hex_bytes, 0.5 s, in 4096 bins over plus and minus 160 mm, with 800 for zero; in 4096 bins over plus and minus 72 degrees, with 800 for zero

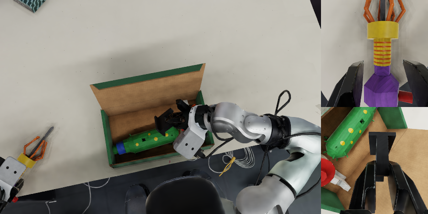R 26 761 181, -64 76 12, -67 -63 39, 11. L -388 858 60, -4 88 47, 81 30 -50, 45. Camera 933, 0 96 27, 100 0 0

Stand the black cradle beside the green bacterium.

8A1A29A53A476BF4C1FFF80A7FA7FF8038058046CE
